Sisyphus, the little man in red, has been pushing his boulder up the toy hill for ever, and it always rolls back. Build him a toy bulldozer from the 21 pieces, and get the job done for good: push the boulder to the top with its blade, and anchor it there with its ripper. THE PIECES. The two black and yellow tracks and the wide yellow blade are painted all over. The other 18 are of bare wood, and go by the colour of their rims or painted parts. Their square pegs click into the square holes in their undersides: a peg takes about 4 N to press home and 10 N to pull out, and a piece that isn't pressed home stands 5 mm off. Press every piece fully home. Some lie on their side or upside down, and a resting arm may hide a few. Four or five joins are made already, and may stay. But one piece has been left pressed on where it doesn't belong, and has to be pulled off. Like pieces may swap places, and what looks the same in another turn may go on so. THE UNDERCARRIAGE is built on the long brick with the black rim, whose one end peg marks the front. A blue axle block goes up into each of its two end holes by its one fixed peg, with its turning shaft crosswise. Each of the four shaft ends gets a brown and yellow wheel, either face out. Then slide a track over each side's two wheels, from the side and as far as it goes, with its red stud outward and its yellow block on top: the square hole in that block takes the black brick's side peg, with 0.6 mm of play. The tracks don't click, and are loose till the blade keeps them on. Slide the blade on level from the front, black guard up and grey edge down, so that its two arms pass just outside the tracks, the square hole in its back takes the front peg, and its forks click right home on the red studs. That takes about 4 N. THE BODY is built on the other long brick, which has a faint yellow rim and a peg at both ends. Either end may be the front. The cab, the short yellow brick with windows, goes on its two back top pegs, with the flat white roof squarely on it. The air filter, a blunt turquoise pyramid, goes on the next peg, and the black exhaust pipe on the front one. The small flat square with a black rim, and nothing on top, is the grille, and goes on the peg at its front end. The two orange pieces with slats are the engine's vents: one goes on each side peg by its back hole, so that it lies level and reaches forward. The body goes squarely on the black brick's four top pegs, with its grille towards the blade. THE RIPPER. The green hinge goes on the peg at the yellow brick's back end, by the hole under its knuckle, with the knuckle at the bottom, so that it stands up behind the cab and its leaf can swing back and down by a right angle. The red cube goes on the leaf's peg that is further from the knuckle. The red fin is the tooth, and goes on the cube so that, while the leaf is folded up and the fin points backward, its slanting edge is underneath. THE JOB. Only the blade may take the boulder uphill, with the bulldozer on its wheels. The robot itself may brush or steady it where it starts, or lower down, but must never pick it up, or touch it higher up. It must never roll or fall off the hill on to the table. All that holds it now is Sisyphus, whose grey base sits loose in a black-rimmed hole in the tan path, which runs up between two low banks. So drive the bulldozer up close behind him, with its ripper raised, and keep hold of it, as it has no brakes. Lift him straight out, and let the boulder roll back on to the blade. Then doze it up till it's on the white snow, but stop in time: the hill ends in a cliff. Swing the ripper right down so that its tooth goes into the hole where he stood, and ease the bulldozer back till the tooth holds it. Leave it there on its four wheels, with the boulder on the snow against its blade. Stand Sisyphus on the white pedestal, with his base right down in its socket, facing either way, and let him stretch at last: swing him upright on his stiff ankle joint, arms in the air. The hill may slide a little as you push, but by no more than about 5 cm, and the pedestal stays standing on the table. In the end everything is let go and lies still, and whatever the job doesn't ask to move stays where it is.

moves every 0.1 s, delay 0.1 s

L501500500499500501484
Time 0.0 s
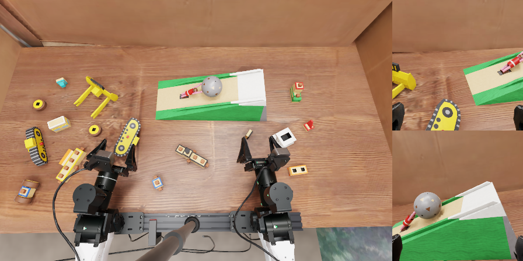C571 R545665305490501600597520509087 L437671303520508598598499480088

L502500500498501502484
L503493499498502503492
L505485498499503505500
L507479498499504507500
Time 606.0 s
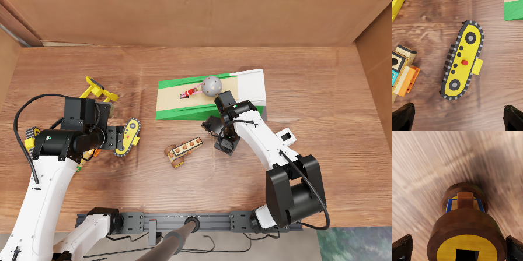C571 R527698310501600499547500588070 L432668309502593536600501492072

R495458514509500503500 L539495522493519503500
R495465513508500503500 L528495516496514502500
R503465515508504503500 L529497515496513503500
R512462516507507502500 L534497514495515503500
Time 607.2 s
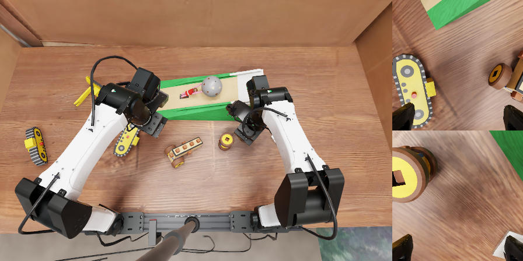C571 R546686315500600501568499573070 L462672319505599515586504450072

R536499500501514499500 L539509503495515504500
R533500500501513499500 L536508503496513503500
R531500500501512499500 L537511501495514504500
R529500500502512499500 L539512498495514504500
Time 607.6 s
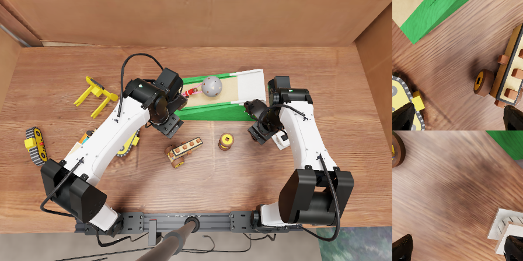C571 R557687314500600500579500561070 L473675319502600509578504438072

R526500500502510499500 L537512498495514504500
R522500500501509499500 L537514495495514504500
R519500500501507499500 L538515494495514504500
R516500501502506499500 L537514493496513504500
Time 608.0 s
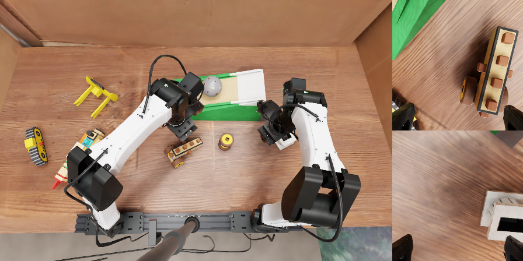C571 R566687313500600500585500552070 L484680317499600503568503427072

R513500501501505499500 L534516492496513504500
R510500502501504499500 L529515492496511504500
R508500502501503499500 L526514493497510503500
R506499503 L519510496498507502500
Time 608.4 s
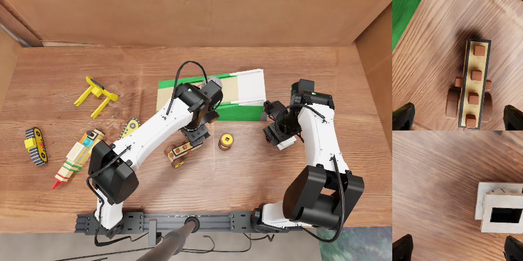C571 R570688312500600500588500547070 L493685314495600499559503419072

R504500503 L513511497498505502500
R502500503 L510512498498504502500
R502500503 L509514498498504502500
R502501503 L509514497498504502500
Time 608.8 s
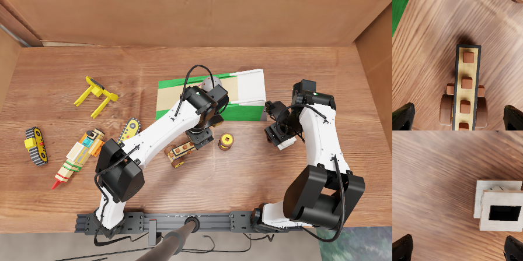C571 R570688311500600500589500546070 L496687312493600498555502417072

R502501503 L508513497498503502500
R502500503 L506514497498503502500
R502500504 L505516497498502502500
R502500504 L503518496498502502500
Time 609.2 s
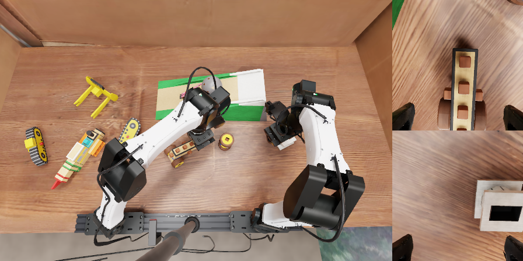C571 R570688311500600500589500546070 L497689312493600498554502416072

R502500504 L501517494497502503500
R502499504 L501514493497502503500
R502499504 L502511495497502503500
R502499504 L502511495497502503500
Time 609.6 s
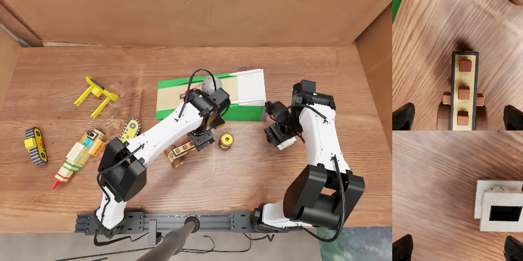C571 R570688311500600500589500546070 L497691312493600498554502416072

R502500504 L502510495497502502500
R502499504 L502510495497502502500
R502499503 L502510495497502502500
R501499503 L502510495497502502500
R501499503 L502510495497502502500
R502499503 L502510495498501502500
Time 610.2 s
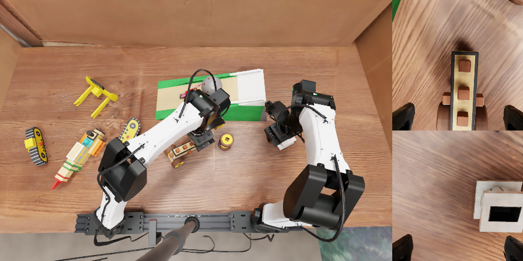C571 R570688312500600500589500546070 L497691312493600498554502416072

R501499503 L502509496498501502500
R501499503 L502508496498501502500
R502499503 L502507497
R502499503 L502507497
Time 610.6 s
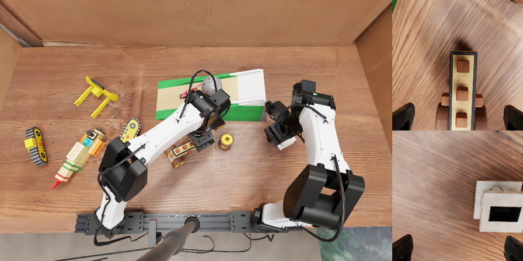C571 R570688312500600500589500546070 L497692311492600498553502415072

R501499503 L502507497
R501499503 L502507497
R501499503 L502507497
R501499503 L502507497
R502499503 L501505498
R501499503 L501502499
R501499502
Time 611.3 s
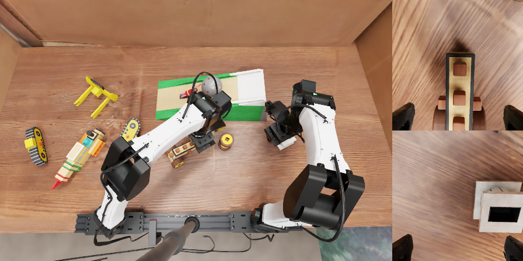C571 R570688312500600500589500546070 L497694311491599496553502415072

R501499502
R501499502
R501499502 L501502500
R501499502 L500506500
R501499501 L499510500498500500500
L498514499
L497519499497499501500
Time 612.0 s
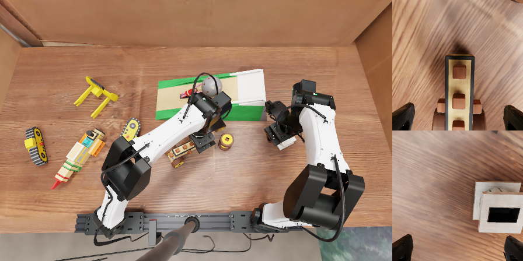C571 R570688312500600500589500546070 L498695311491600496552502415072

L497521498496499501500
L496517498496499501500
L497515498
L497513498
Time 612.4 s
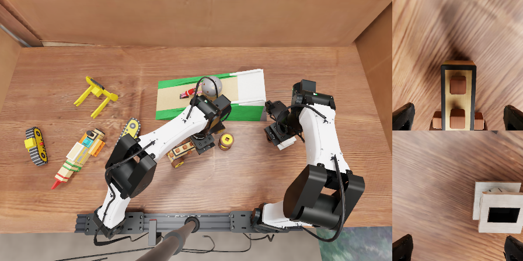C571 R570688312500600500589500546070 L497700311489599494552501415072

L497513498
L497510498
L497509499
L497510499
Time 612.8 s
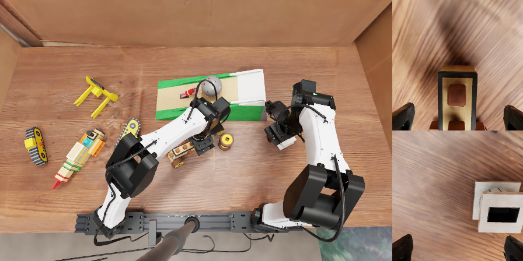C571 R570688312500600500589499546070 L497703310489599494552501415072

L496511498
L496512498
L497509499
L497506499
